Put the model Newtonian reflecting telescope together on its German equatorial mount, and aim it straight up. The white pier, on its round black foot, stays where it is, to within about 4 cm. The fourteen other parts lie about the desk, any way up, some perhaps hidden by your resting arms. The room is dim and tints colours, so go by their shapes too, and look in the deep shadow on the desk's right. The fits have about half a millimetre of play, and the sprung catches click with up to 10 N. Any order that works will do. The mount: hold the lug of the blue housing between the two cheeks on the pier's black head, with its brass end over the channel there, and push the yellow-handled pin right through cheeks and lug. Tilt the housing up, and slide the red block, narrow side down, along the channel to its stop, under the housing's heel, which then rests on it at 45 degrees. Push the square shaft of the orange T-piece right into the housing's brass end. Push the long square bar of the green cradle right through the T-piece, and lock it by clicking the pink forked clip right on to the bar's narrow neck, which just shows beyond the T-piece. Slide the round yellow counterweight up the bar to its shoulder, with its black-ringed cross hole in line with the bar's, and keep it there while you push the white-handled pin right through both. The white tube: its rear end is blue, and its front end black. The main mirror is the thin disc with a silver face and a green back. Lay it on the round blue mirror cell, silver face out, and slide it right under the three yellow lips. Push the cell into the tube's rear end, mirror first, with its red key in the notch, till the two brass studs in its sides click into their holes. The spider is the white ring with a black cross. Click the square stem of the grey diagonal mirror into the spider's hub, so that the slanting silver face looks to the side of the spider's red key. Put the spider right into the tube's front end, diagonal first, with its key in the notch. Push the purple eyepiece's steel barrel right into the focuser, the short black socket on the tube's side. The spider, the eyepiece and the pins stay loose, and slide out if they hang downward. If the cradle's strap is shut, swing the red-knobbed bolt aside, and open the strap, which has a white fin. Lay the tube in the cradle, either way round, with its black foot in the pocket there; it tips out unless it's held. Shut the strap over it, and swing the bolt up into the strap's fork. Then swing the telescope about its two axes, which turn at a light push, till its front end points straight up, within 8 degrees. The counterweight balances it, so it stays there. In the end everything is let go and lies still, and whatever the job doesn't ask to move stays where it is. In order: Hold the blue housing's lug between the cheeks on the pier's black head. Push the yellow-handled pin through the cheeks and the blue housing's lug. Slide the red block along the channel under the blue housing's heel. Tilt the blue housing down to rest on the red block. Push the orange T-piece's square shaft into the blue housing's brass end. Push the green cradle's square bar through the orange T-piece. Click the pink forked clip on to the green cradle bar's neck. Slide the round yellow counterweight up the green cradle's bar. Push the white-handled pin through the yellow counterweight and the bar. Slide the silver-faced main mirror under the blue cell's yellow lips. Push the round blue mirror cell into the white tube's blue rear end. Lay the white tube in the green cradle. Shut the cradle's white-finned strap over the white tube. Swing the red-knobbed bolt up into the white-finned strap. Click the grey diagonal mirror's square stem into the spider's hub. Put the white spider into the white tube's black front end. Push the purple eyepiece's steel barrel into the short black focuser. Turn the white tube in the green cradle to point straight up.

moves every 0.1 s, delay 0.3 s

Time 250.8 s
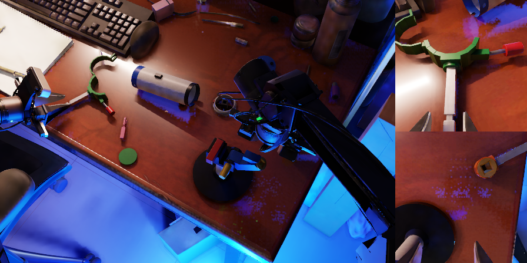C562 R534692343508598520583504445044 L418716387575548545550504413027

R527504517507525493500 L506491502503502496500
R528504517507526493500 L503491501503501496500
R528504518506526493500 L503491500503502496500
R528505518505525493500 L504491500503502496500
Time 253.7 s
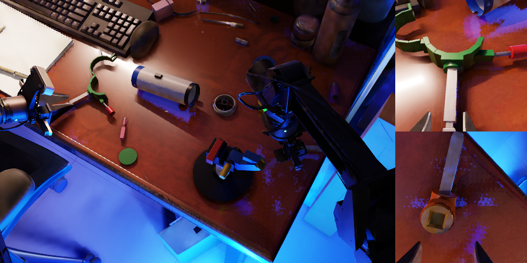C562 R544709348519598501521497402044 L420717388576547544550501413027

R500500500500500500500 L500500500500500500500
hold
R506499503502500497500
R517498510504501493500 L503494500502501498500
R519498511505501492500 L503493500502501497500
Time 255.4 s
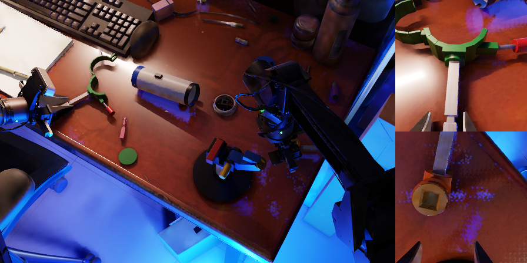C562 R540709346513599498522495403044 L419719388574550545551501414027

R514498508504501494500 L503494500502502498500
R514498508504501494500 L503493500503502498500
R514498508504501494500 L503494500502502498500
R514498508504501494500 L503494499502501497500
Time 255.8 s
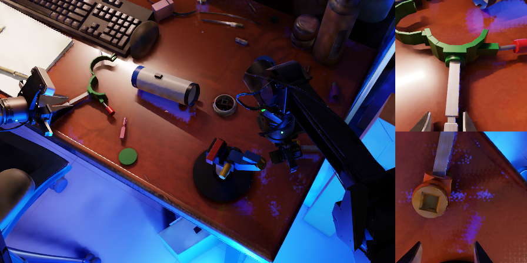C562 R540709346513599498522495403044 L419719388574550544551500414027

R511498507504500495500 L503494500502501497500
R507498505503500496500 L503494500503501498500
R503497503 L503492501503502498500
R502497502 L503491501503502498500
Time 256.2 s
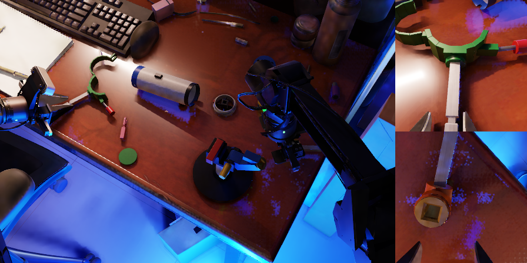C562 R543709347517599499521496402044 L419720387575550544551500414027

R502498502 L503491500503502498500
R502498502 L503494499502501497500
R502498502 L503494499502501497500
R502498502 L503492500503502498500
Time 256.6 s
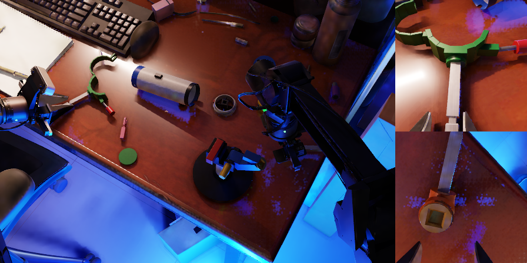C562 R543709348518598500521496402044 L419719388574550544551501414027

R502499502 L503491501503502498500
R502498502 L503491501503502498500
R501499501 L503492500503501498500
L503493500502501498500
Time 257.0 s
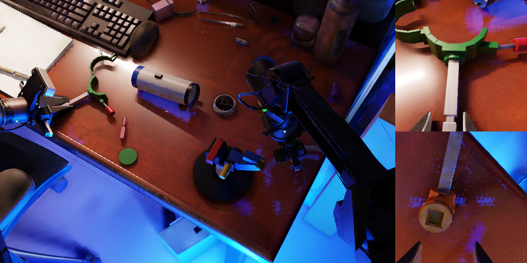C562 R543709348518598500521496402044 L419719387574550544551500414027

L503492501503502498500
R501499501 L503490501503502498500
R502499501 L503492500502501498500
L503493500502501497500
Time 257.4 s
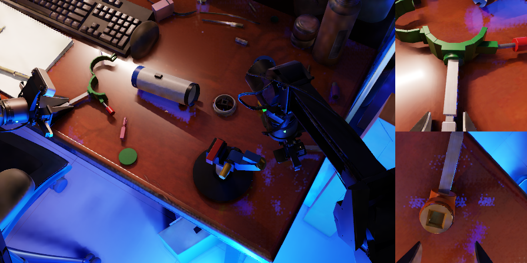C562 R543709348518598500521496402044 L419719387574550544551500414027

L503493500503502498500
L503492501503502498500
L503492501503502498500
L503493500502501498500
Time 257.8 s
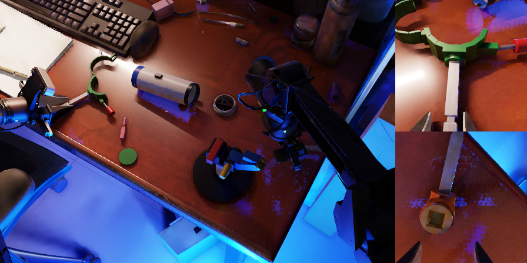C562 R544709348519598500521496402044 L419719387574550544551500414027

L503494499502501497500
L503494500502502498500
L503492501503502498500
L503492500503501498500
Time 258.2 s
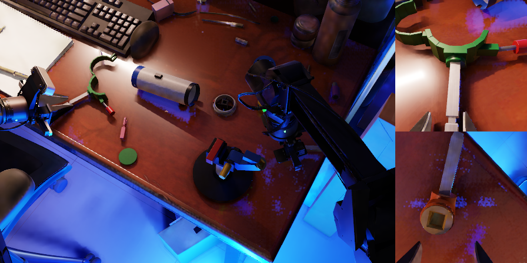C562 R544709348519598501521497402044 L419720387575550544551500414027

L503494500502501498500
L503492501503502498500
L503490501503502498500
L503492500502501498500
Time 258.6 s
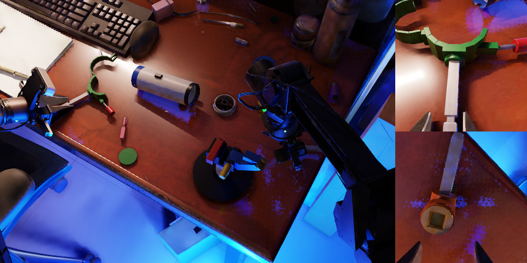C562 R544709348519598501521497402044 L419720387575550544551500414027

L503493500502501497500
L503493500503502498500
L503492501503502498500
L503492500503501498500
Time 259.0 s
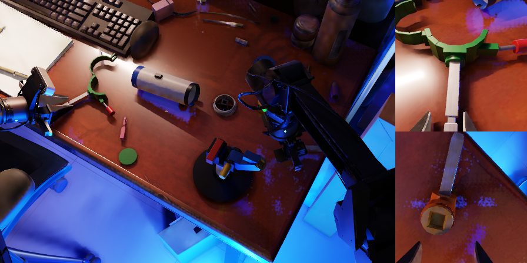C562 R544709348519598501521497402044 L419719387575550544551500414027

L503493500503501498500
L503492500503502498500
L503490502503502498500
L503490501503501498500
L503492500502501498500
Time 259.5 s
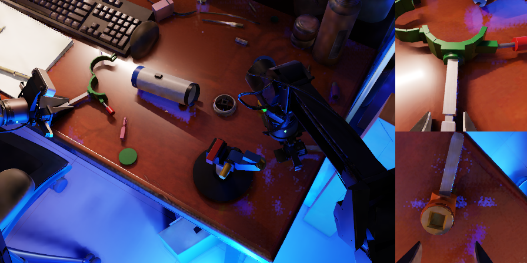C562 R544709348519598501521497402044 L419720387575550544551500414027

L503492500503502498500
L503491501503502498500
L503491501503501498500
L503492500502501498500
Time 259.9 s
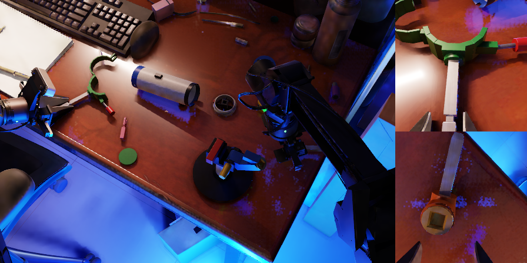C562 R544709348519598501521497402044 L419720387574550544551500414027

L503492500503502498500
L503491501503502498500
L503491501503502498500
L503492500502501498500
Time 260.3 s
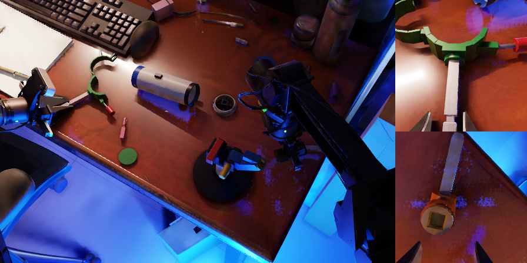C562 R544709348519598501521497402044 L419720387574550544551500414027

L503493500502501497500
L503493500502502498500
L503492501503502498500
L503493500503501498500
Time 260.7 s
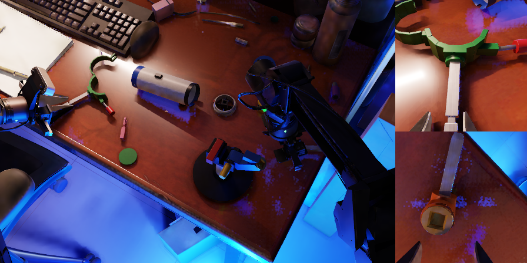C562 R544709348519598501521497402044 L419719387574550544551500414027

L503494500502501498500
L503492500503502498500
L503491501503502498500
L503492500502501498500
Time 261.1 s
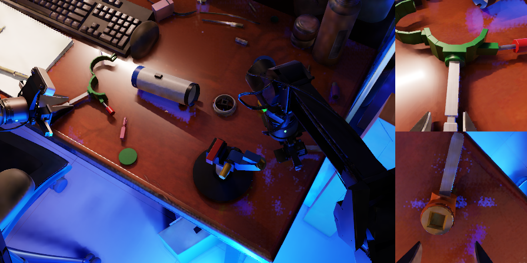C562 R544709348519598501521497402044 L419720387574550544551500414027

L503492500502501498500
L503493500503502498500
L503492501503502498500
L503492501503501498500
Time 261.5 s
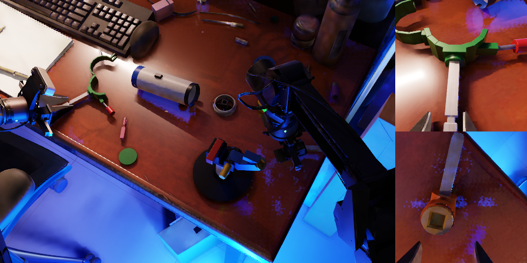C562 R544709348519598501521497402044 L419719387574550544551500414027

L503492500503501498500
L503492500503502498500
L503490501503502498500
L503490501503502498500
L503492500502501498500
L503492500502501498500
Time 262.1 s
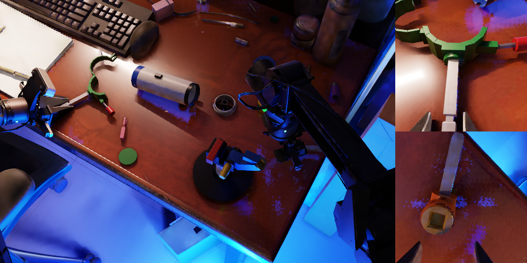C562 R544709348519598501521497402044 L419720387574550544551500414027

L503492501503502498500
L503492501503502498500
L503492501503501498500
L503493500502501497500
L503493500502502498500
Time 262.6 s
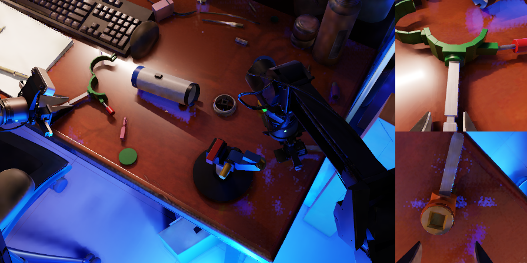C562 R544709348519598501521497402044 L419719388574550544551500414027

L503491500503502498500
L503493500503502498500
L503494500502501498500
L503493500503501498500
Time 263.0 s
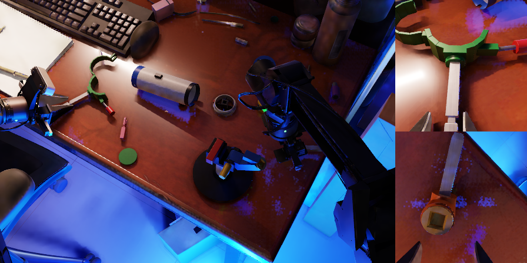C562 R544709348519598501521497402044 L419719388574550544551500414027

L503493500503501498500
L503492501503502498500
L503490501503502498500
L503491501503502498500
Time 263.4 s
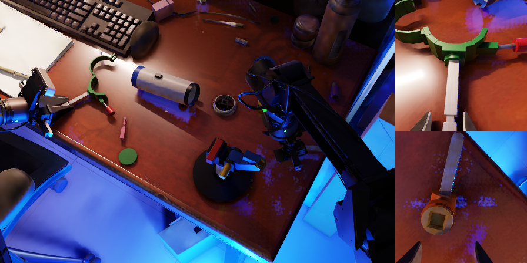C562 R544709348519598501521497402044 L419720387575550544551500414027

L503493500502501497500
L503492500502501498500
L503492500503502498500
R502494501 L503492500503502498500
